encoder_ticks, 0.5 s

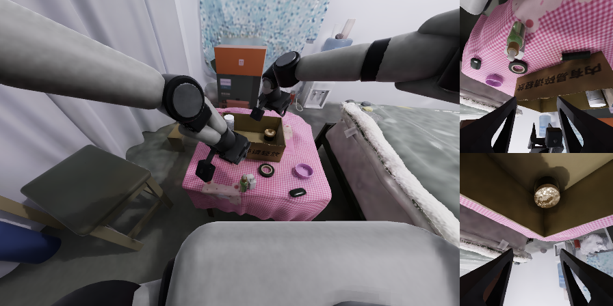R joints -90 29 -81 -84 -26 15 -83, 593 -137 168, 30 -44 -85, 80 60 -2, 61. L joints -122 53 -113 -125 -66 -25 -8, 358 41 161, 38 -36 -85, 66 75 -3, 54. Torso joints 160. Base. Camera 65 59 461, 70 1 -72, 0 -100 -1
1030,2376,1128,1089,1755,2217,1107,61,657,2650,765,629,1302,1763,1954,54,160,0,0,2048

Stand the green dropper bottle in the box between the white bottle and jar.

990,2560,1124,943,1851,2057,1159,78,660,2650,759,591,1156,1790,2049,53,160,0,0,2048
